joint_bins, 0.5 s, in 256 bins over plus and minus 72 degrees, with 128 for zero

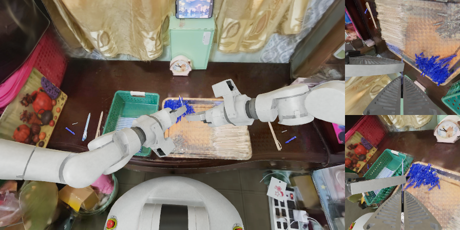R joints 36 -62 -105 -103 108 -37 5, 532 -39 145, 23 66 -72, 56 -69 -45, 2. L joints -44 49 138 -130 42 41 -15, 561 -15 157, 68 -51 -52, 1 72 -69, 2. Camera 241 -4 722, 46 5 -89, 6 -100 -2

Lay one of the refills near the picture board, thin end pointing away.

128 128 128 128 128 128 128 30 128 128 128 128 128 128 128 0
